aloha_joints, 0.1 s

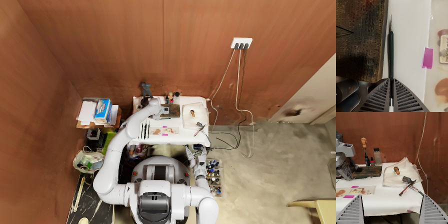R joints -143 5 8 -165 6 -25 8, 355 -247 154, 93 3 -38, 1 -100 -5, 119. L joints -24 -5 134 -40 -60 34 -49, 659 34 21, 18 -3 -98, -98 -9 -17, 4. Camera -115 -44 1391, 52 0 -85, 2 -100 2
[-0.418, -0.082, 2.336, -0.702, -1.050, 0.601, -0.855, 0.03, -2.491, 0.085, 0.135, -2.888, 0.101, -0.441, 0.131, 0.99]

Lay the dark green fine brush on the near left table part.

[-0.503, -0.029, 2.319, -0.846, -1.087, 0.652, -0.811, 0.00, -2.491, 0.085, 0.135, -2.888, 0.101, -0.441, 0.131, 0.99]
